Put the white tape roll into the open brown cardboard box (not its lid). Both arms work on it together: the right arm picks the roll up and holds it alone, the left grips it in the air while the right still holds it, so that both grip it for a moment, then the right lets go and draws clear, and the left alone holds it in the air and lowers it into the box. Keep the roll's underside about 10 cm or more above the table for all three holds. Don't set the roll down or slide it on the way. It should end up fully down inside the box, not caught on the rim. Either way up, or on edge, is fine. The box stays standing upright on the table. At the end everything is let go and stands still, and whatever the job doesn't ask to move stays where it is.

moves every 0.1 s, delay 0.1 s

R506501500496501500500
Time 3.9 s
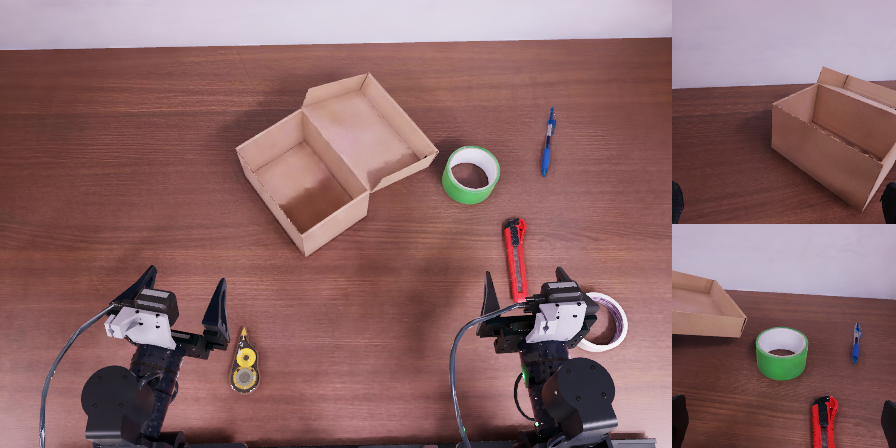C569 R565679304495519598600497506094 L454676304520513597598493481094

R512502499492501501500
R523501498484502502500
R527492496480500503500
R528488496478497503500
R525489497478494503500
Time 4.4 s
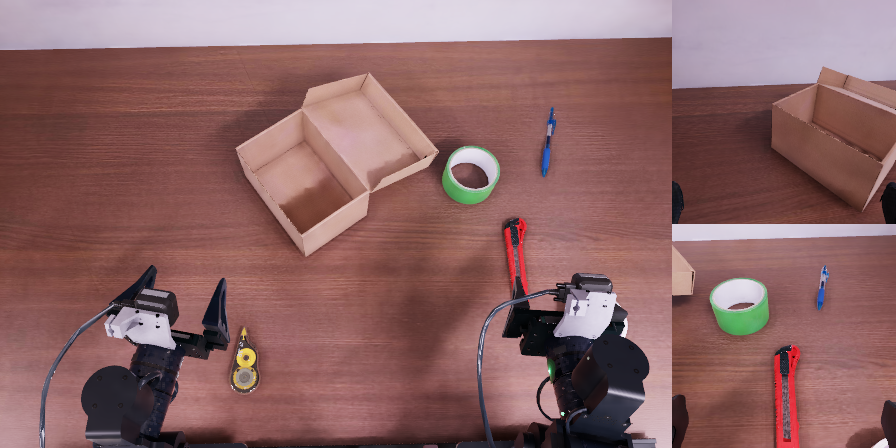C569 R578685301507545589600501492094 L454676304520513597598493481094

R525490497478492502500
R528491498479493500500
R533492498479494499500
R537495497478495498500
R541498496477497497493
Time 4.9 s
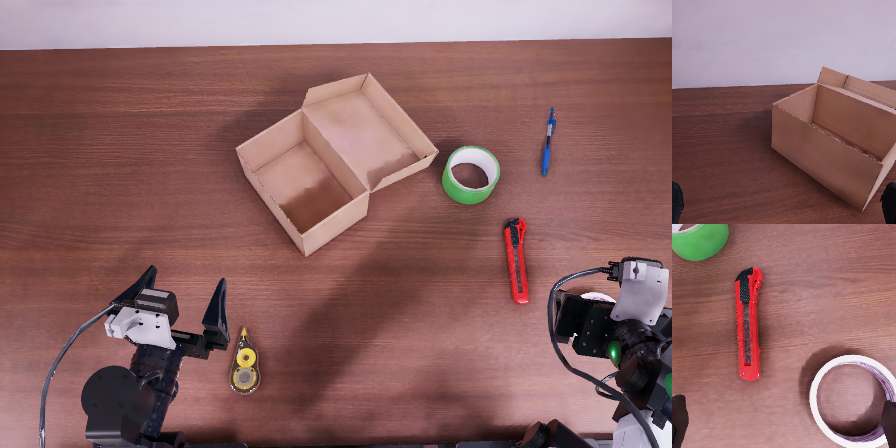C569 R591688296501578562599509487094 L454676304520513597598493481094

R544501494476498495493
R545507492474500495489
R547509490473501495492
R543512489474501495489
R539514490476501495492
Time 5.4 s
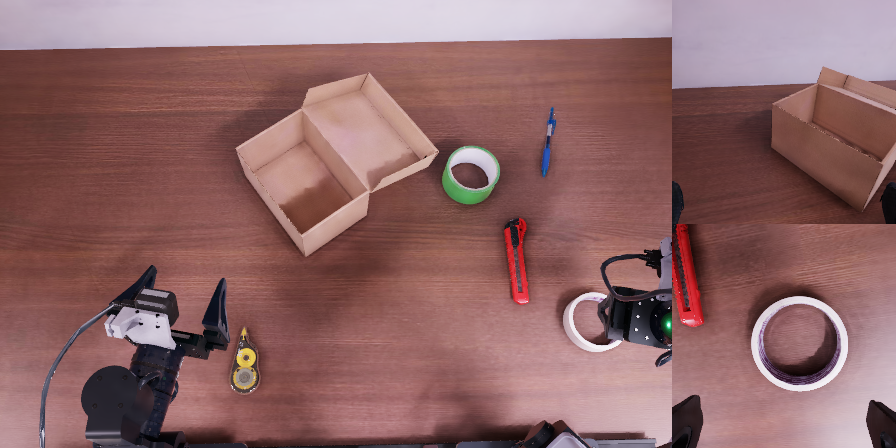C569 R605694291495596527598509483078 L454676304520513597598493481094

R530513492481501495489
R524513494483501495492
R517508497488501496489
R513505499492502496492
R509500502496501497500
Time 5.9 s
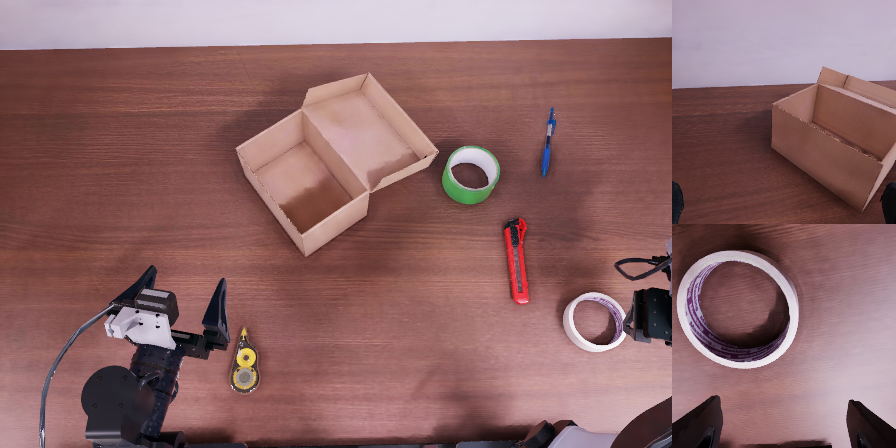C569 R614701287496600502598504480060 L454676304520513597598493481094

R507497504498501497500
R506496506
R505496506
R504496506
R504496506
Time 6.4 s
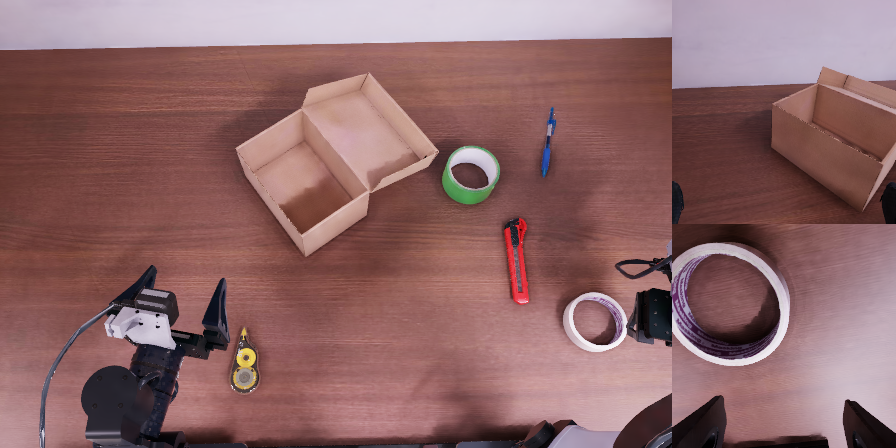C569 R615701287497600499598502479058 L454676304520513597598493481094

R503497505
R502499503
hold
hold
hold
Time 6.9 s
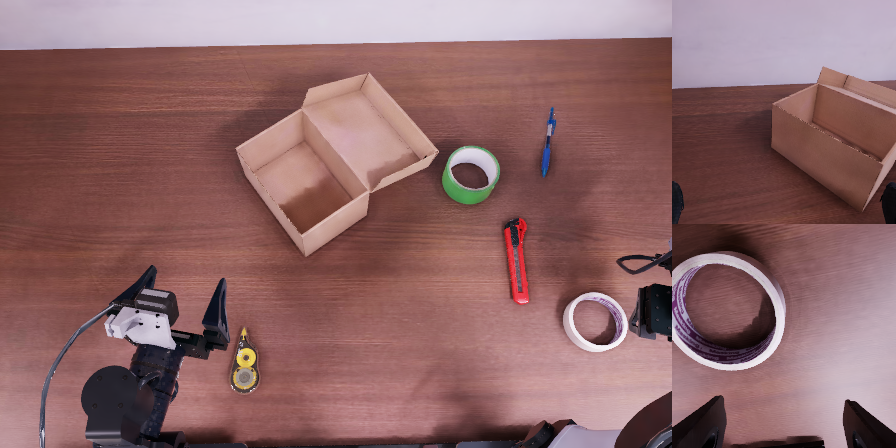C569 R615701288499600499598501479058 L454676304520513597598493481094

hold
R500504505
R500509509
R499523511
R500534512
R496542504
R491547495497501503500
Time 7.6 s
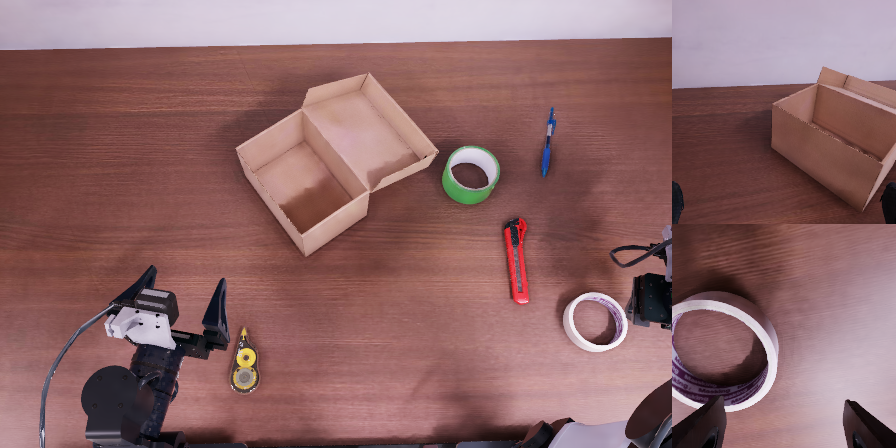C569 R617707294501600502598499480058 L454676304520513597598493481094

R491541492497501503500
R491534491497500503500
R492525491497500503500
R492519492498500502500
R493513492
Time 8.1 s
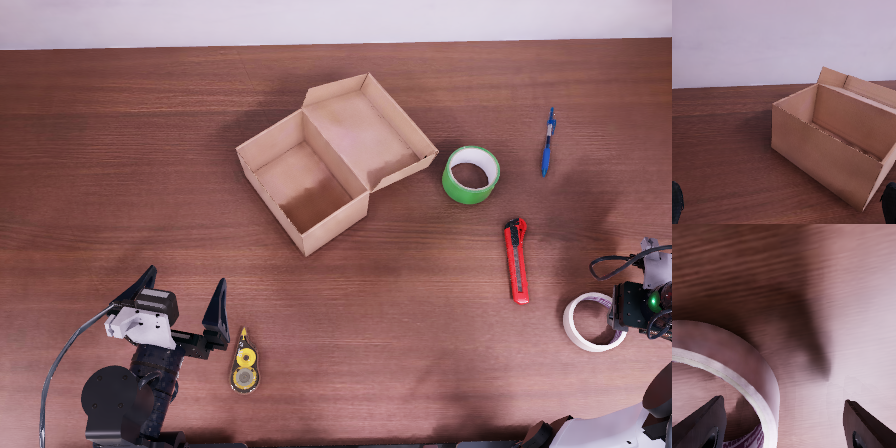C569 R617720294500600501598500479058 L454676304520513597598493481094

R493509492
R493508492498500502500
R493507493
R494507493
R494507493
R495506494
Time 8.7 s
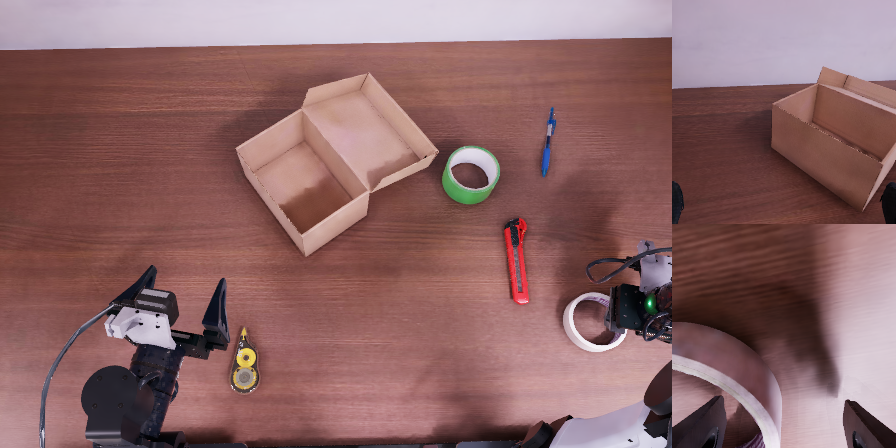C569 R616722294500600500598501479058 L454676304520513597598493481094

R497503496
R499501498
hold
hold
R500500500500500500460
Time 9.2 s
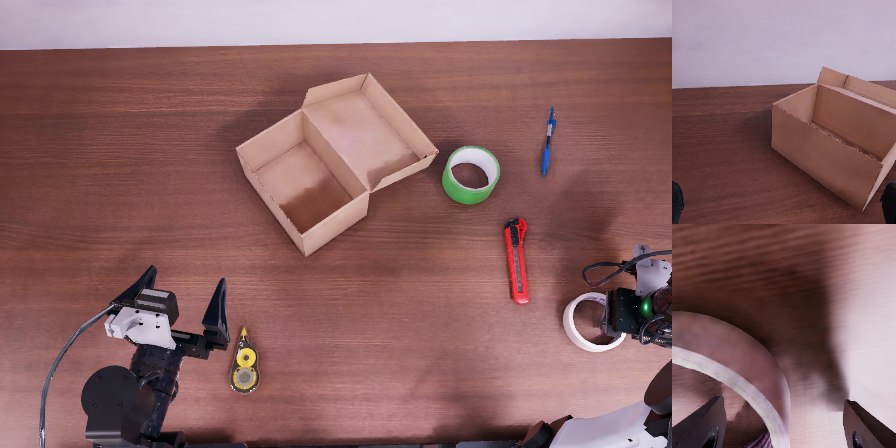C569 R615723292498600499598501479058 L454676304520513597598493481094

R500500500500500500460
R500500500500500500465
R500500500500500500481
R500500500500500500492
R500500500500500500492
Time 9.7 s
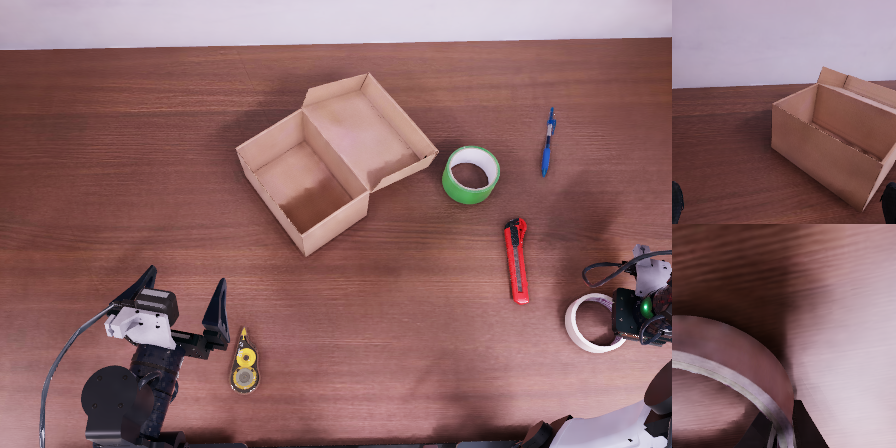C569 R615723292498600499598501479008 L454676304520513597598493481094

R500500500500500500492
R499490500
R499479501
R492456507507497501492
R490435518517494500492
R480424532528490500492
R468425538532486502492
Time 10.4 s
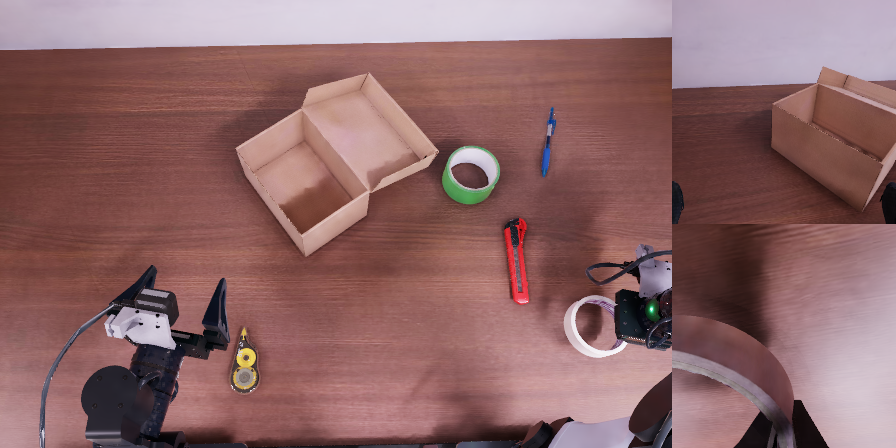C569 R611712291495600502598505481008 L454676304520513597598493481094

R452434538532484506492 L501494500498502501500
R443439539533484507492 L502488501495505502500
R436444539533484509492 L508474503491510505500
R430450536532485510492 L517453505491517507500
R425461532529487512492 L528443509490522509494
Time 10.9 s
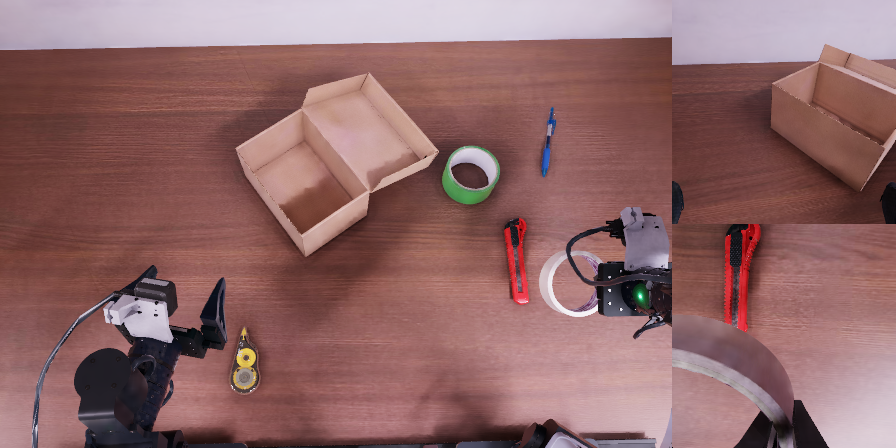C569 R592688305489591540599509505008 L454676304523526594597491479094

R422466528527488513492 L533443512490524509494
R421471524525489514492 L537448515490525510495
R422474521523489514492 L539451516490525510500
R423480518521490514492 L541455518490524509500
R425484516520490513492 L542457519491524509500
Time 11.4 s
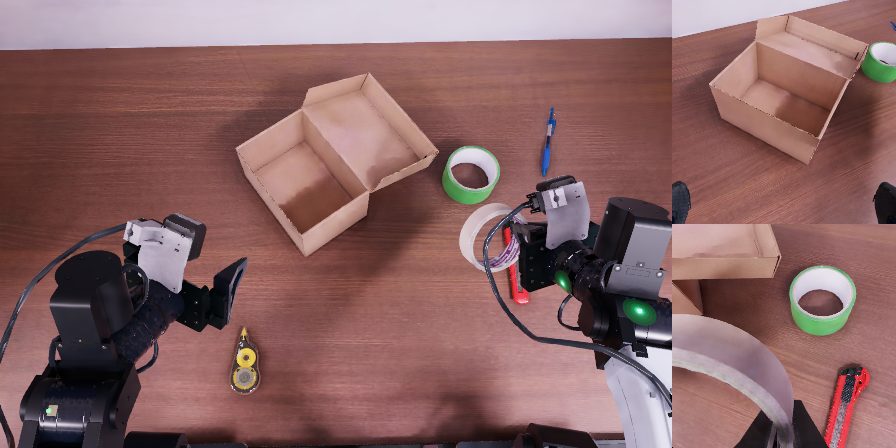C569 R561676320469565569594509533008 L467661309543554573588491454087

R429489515519492512492 L543463520491523508495
R433492515518493510492 L543468521491522507495
R440500514515494508492 L542477520492521506495
R447504512513495506492 L542482520493520505500
R458506510511497504492 L538492517493519504500
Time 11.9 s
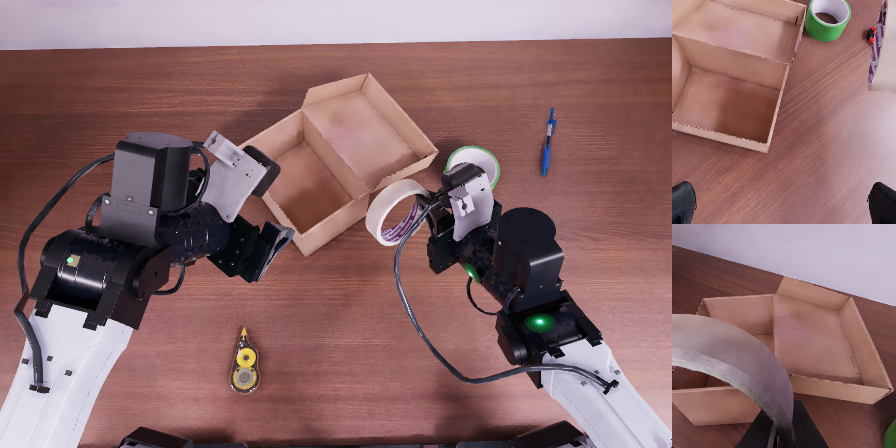C569 R528670329447532578584505554008 L483655316551575542574486434081

R465504509510498503492 L535497515493518503500
R477503507507499502492 L531503513496515502500
R484502505505500501492 L530506512498512500500
R492500502 L526508510501508498494
R497499501 L524508510502505497494
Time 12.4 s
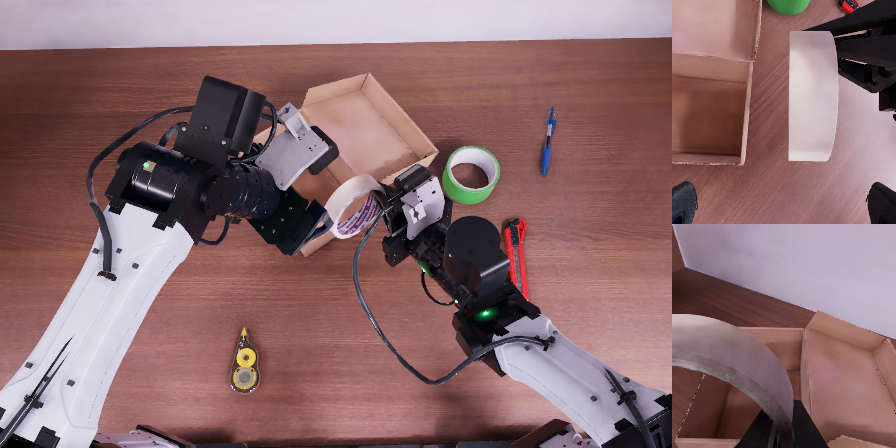C569 R515672332442520579581501559008 L495661321551583522563482424079

R500497501 L520507507502504497500
R500496501 L516512503
R499496500 L512514502498501499484
R499496500 L510511501499501499484
R499497500 L506506500499501499492
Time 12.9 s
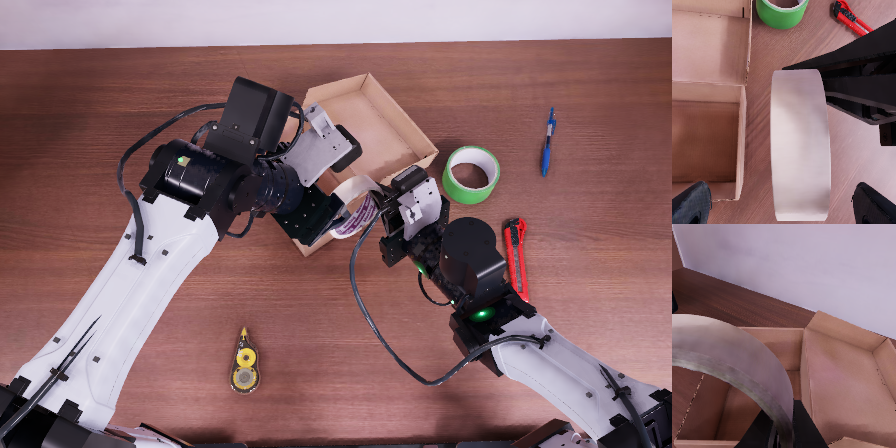C569 R515672333443520579581501559008 L501664324553581523559483421067

R500497500 L504503500
R500497500 L503502500
R500498500 L503502500
L503502500
R499498500 L503502500
R499498500 L503502500
L502501499
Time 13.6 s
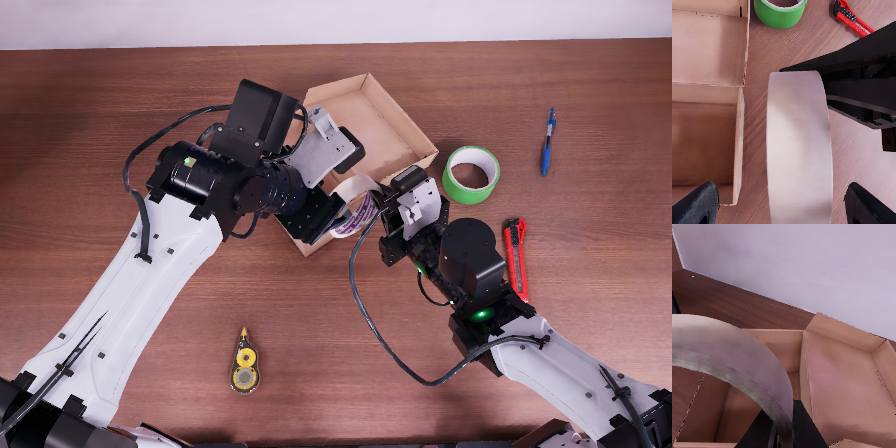C569 R515672333443520580581500558008 L502666324554581522559483421060

hold
hold
hold
hold
hold
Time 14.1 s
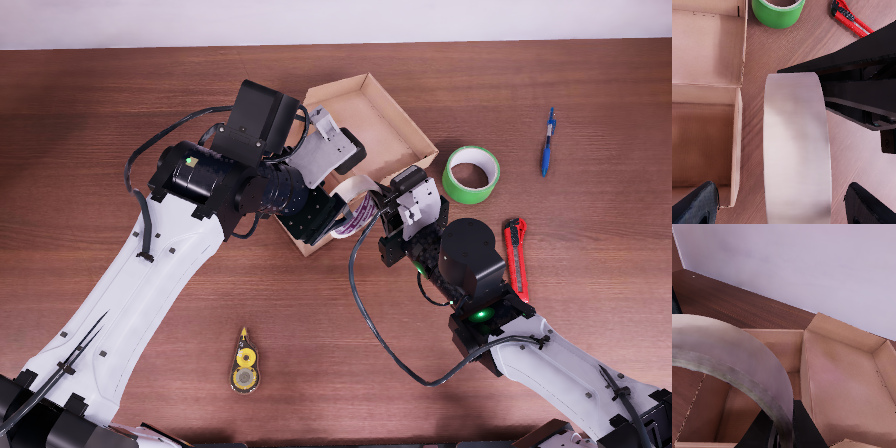C569 R515672332443520580581500558008 L502666324554581522559482421060

hold
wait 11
L500499500500499500460
L500499500500500500460
L500499500500500500461
L497500503501499502475
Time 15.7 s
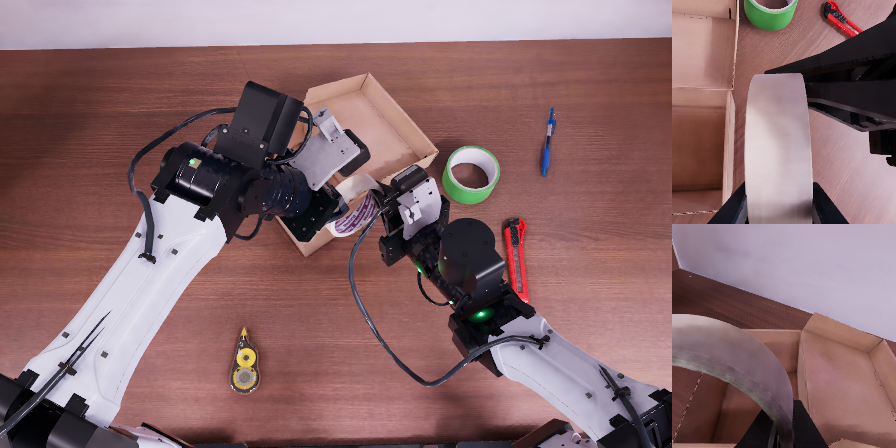C569 R515672333444520580582500557008 L504666323555581520558480421025

L497500503501499502475
L497500503501499502475
L497500502
L497500502
L498500502
L498500502
L498500502
L498500502
L498500502
L498499502
L498499502
L498500502
L498500502
L498500502
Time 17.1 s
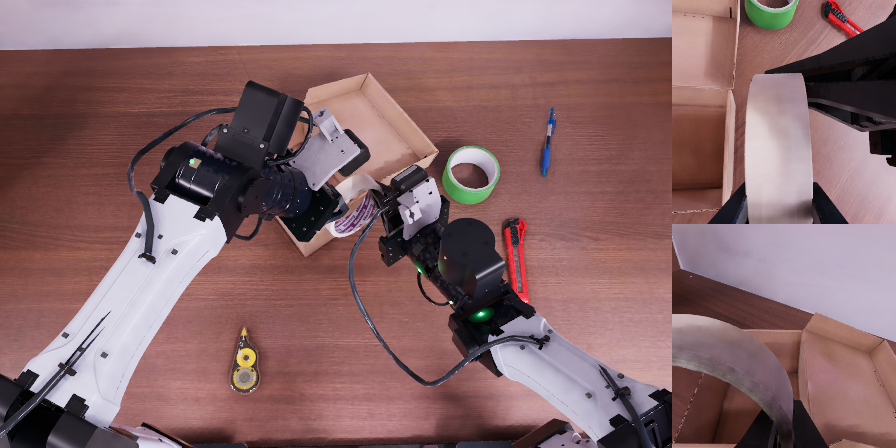C569 R515672333443519580582500558008 L504666323555581520558480421025

L499500502
L499500502
L499500502
L499500502
L499500502
L499501502
L499501502
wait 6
R500500500500499500527
R500500500500499500527
R501500500500500500519
R504501503 L508494494498501494490
R506501504500504500500 L510492492497502492490
R505502503500504499500 L510492491497502492490
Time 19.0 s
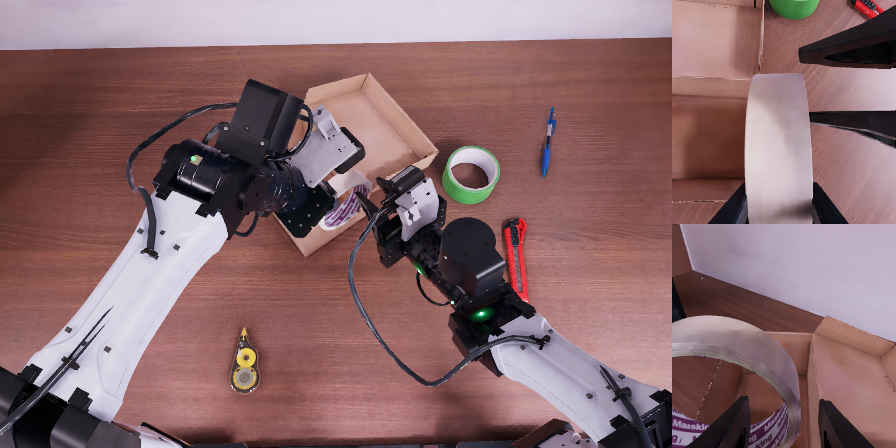C569 R513671332440519578579501561035 L501668326548584525561488422025

R504502502 L509493491497502493490
R509501497 L507494492497501494490
R512499490 L505495494498501496490
R521498476 L503496496
R531504465497500499500 L501497497
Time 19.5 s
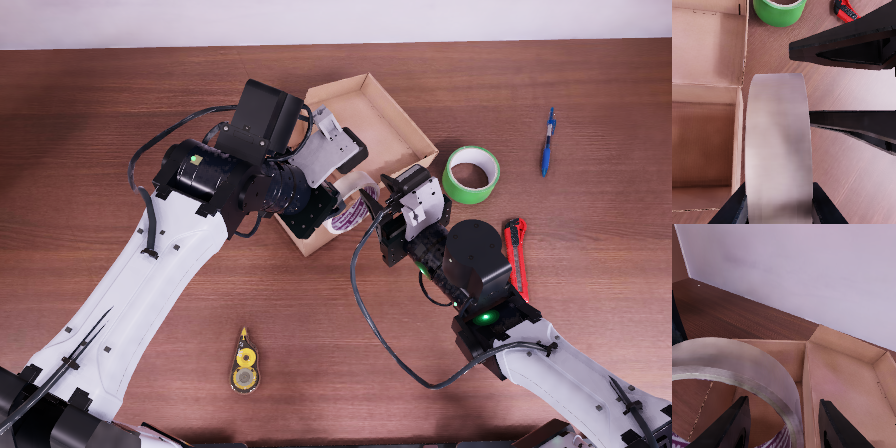C569 R515667330442516580581500559035 L503667325553582521559482421025

R534507463497500498500 L498498501500497501490
R531506466498498499500 L496499505500493502490
R525509473497497499500 L492502513498484504490
R520512479497496498500 L488504521497477507490
R512515485496496498500 L485505529497471509490
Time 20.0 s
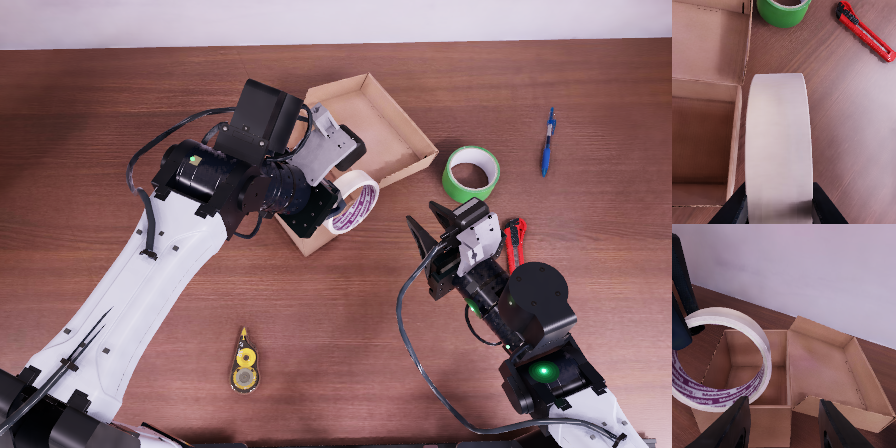C569 R530663319445515582583500555035 L502666325552582523565479427025

R507517489496495498500 L483507534496468510490
R501519492495495498500 L482515534494466512490
R498521493495496498500 L482519533492465513490
R497521494495497498500 L482519533493465513490
R498520495495497498500 L481517534495465512490
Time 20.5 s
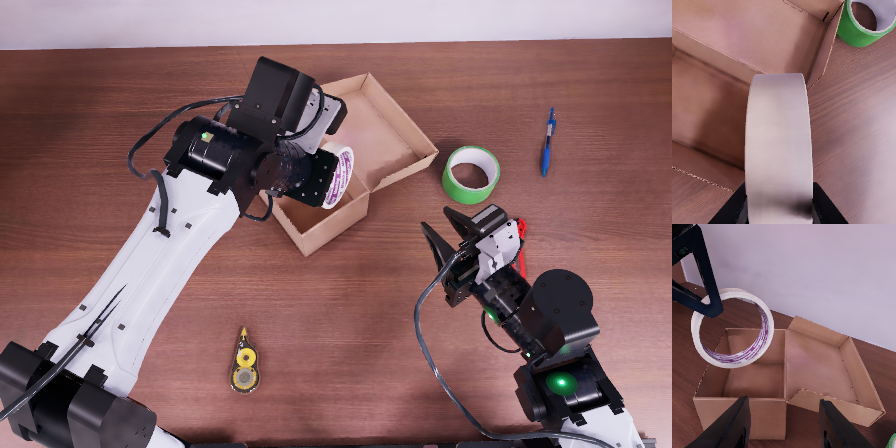C569 R533662317444514581582500557035 L498667335534588533589482457025

R498519495495498498500 L480517533495465513490
R498519495495498498500 L480517532495466513490
R499516497496499499500 L483518530496468512490
R499509498 L484518527497471512490
R499505499 L486517521498476511490
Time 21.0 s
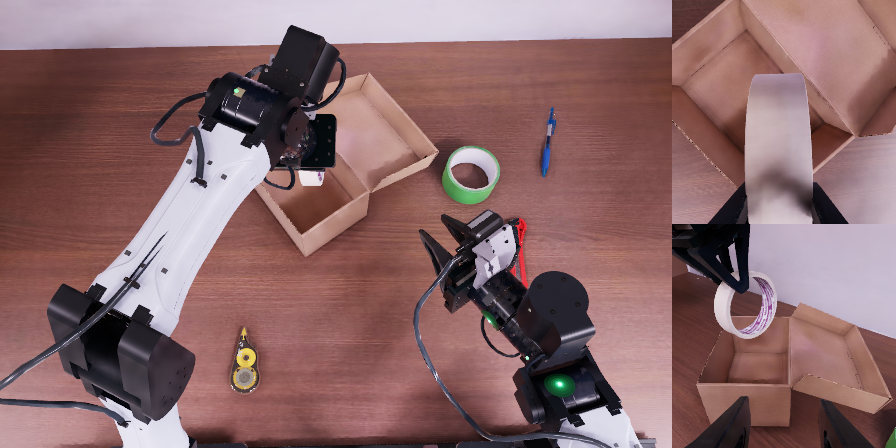C569 R533665316443518580582501558035 L493670345513593534599489493025

R500502500 L489517518499479510490
L491515513500484509490
L493515510500488508490
L494513507500493508490
L494511506500496507490
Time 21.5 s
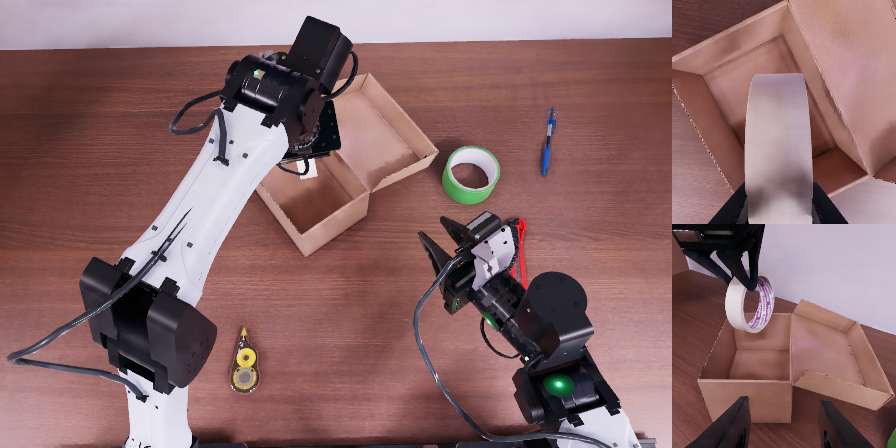C569 R533666315443518580581501558035 L491673349500595533598494517025

L495510505500498507490
L495510505500498507490
L495510505500499507490
L496510505500499507490
L496509504499499506490
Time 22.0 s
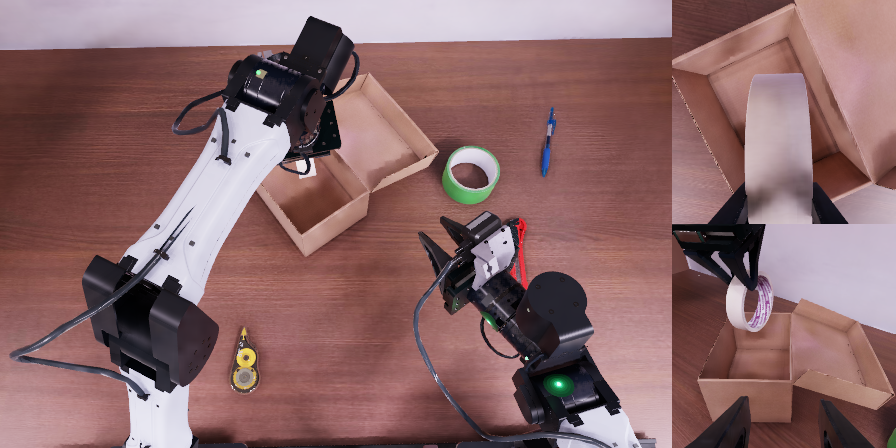C569 R533667315443519580581501558035 L490674350497594533598496519025

L497506502499499504490
L498502502
hold
hold
hold
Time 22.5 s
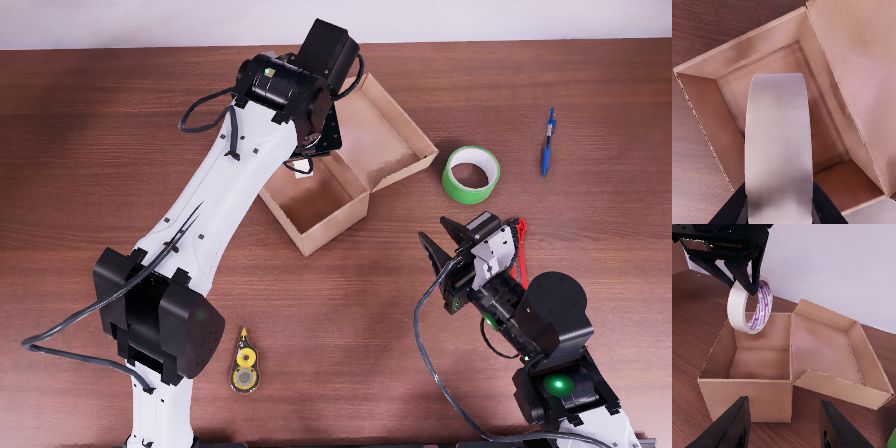C569 R533667315443519580581501558035 L489676351493594533598500520025

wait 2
L502507500
L503514500
L503530500498501500490
L501546496495501501490
L499552493492501500490
L498553493491500500490
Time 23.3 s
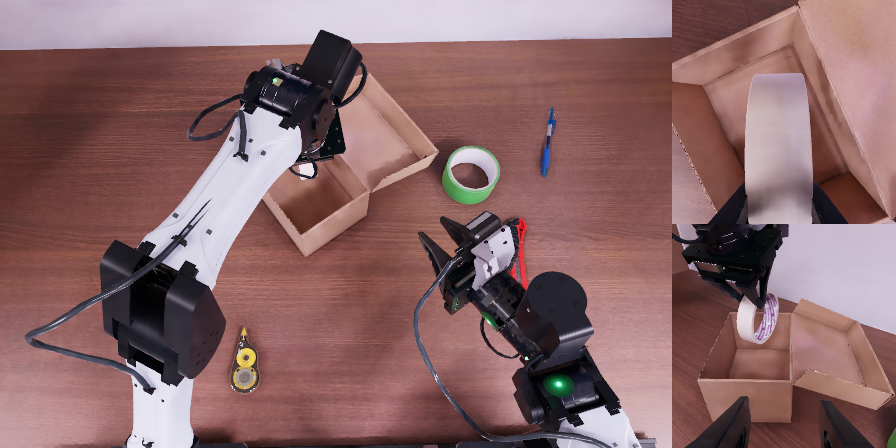C569 R533667316443519580581501558035 L491683353493594534598499520025

L499551493491500499490
L500548492491501498490
L499541491492501498490
L497534492494500498490
L496526493495500499490
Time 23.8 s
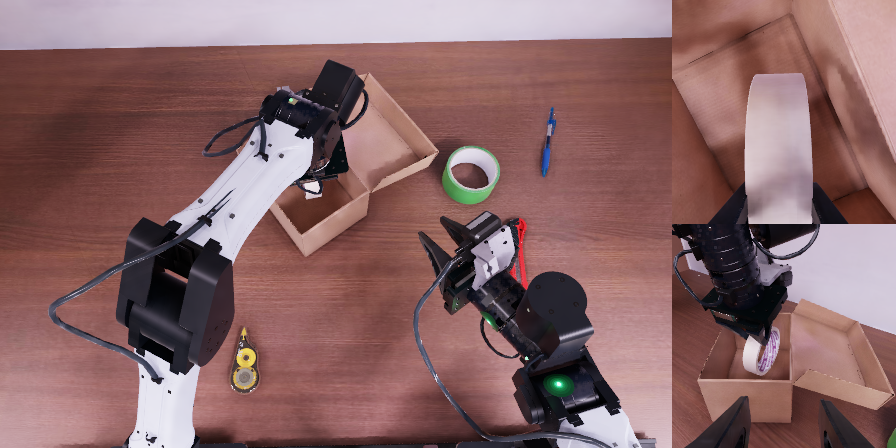C569 R533667316443519580581501558035 L492698353493596528598501520025

L495522493496500499490
L495517494496500499490
L495514493496500499490
L495511493496500499490
L495511494496500499490
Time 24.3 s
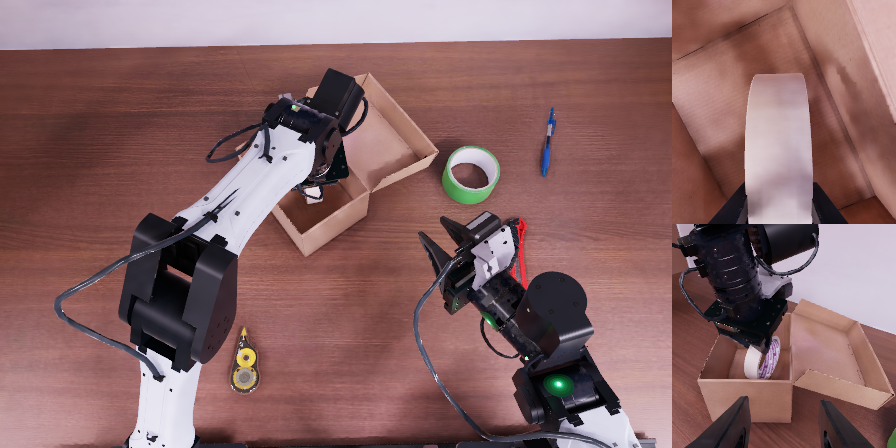C569 R533667316443519580581501558035 L492703352494596528598501520025

L495511494496500499490
L495511494496500499490
L496509495497500499490
L498506497
L500502498
hold
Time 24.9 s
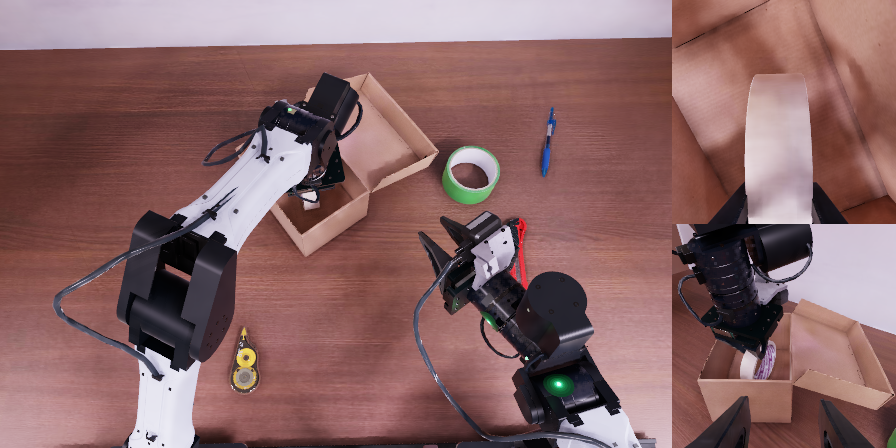C569 R533667316443519580581501558035 L491705351494597524598501520025

hold
hold
L500500500500500500527
L500500500500500500527
L500500500500500500522
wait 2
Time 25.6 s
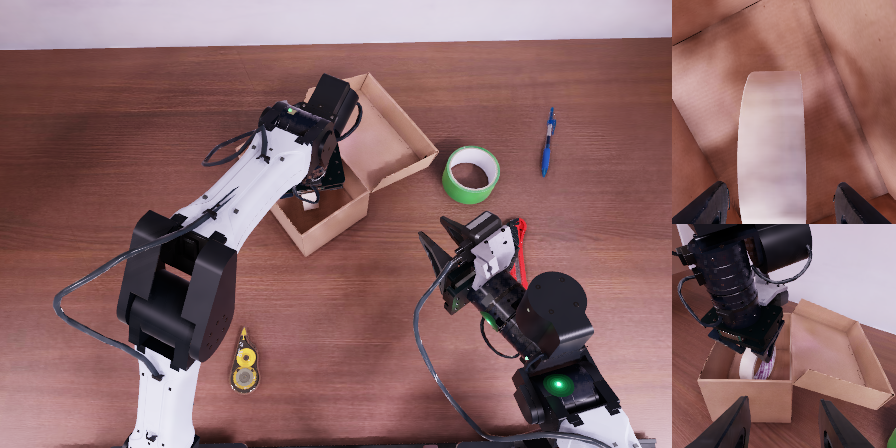C569 R533667316443519580581501558035 L491706351495597524598501520050

hold
L500495500
L500491499
L501481497
L502471496
L504453500506500499500
L507436505511500498500
L507426507514500498500
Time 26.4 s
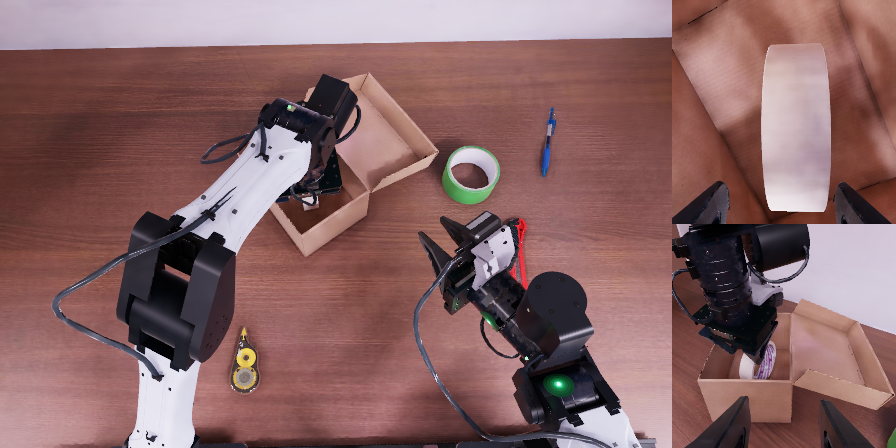C569 R533667316443519580581501558035 L489704347492598518598505520050

L507420510516500498500
L506432510514500499500
L504447508512499500500
L502463506509499500500
L502471504508499500500
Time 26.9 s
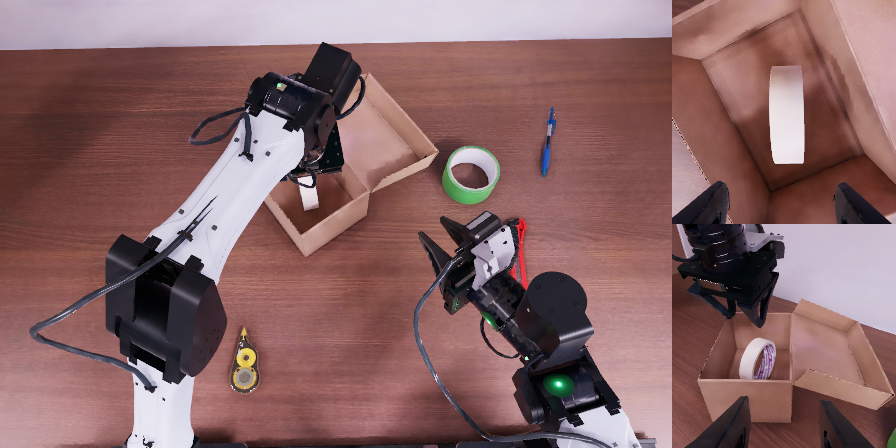C569 R533667316443519580581501558035 L490687349493596526598502519050

L503474504508499499500
L502474503507499499500
L503475503507499499500
L503474503507499499500
L502477502507499499500
L501482501505499500500
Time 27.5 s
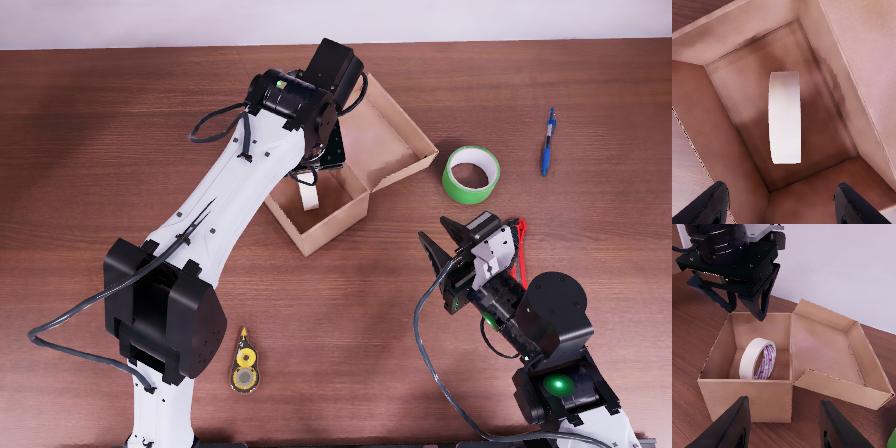C569 R533667316443519580581501558035 L490684349493596528598502519050

L500491501
hold
L499504500
L500504499
L500504500
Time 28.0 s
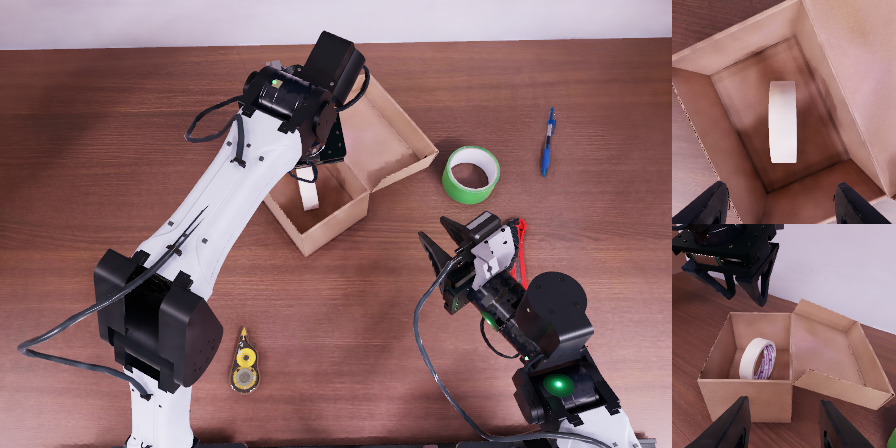C569 R533667316443519580581501558035 L491679350493594533598500520050

L500504500
L500504500
L500504500
L500504500
L500504500
L500503500
L500503500
L500503500
L500503500
L500503500
L500503500
L500503500
L500503500
L500503500
L500503500
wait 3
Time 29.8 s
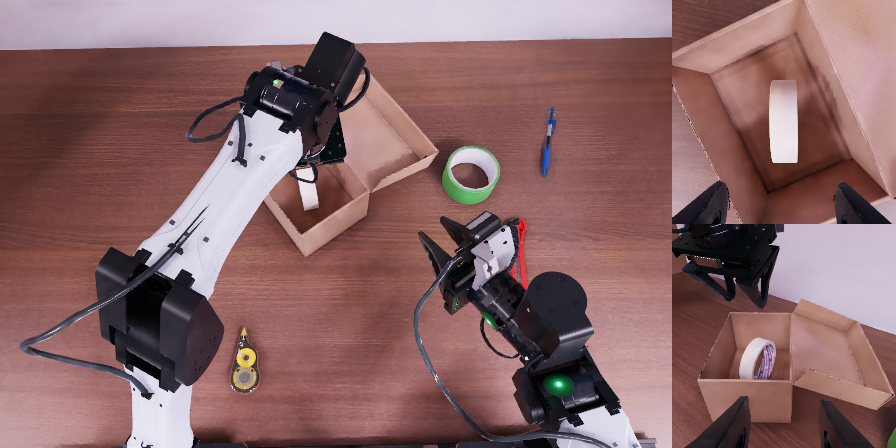C569 R533667316443519580581501558035 L491679350492594533598501520050

hold
hold
hold
hold
hold
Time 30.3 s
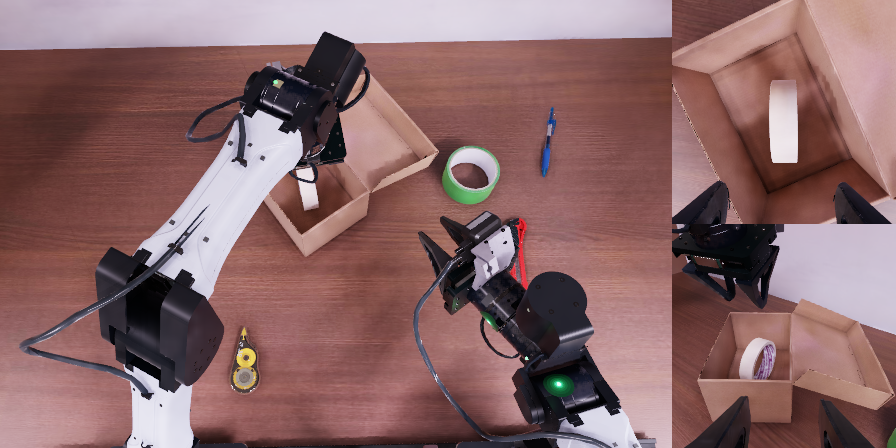C569 R533667316443519580581501558035 L491679350492594533598501520050

done
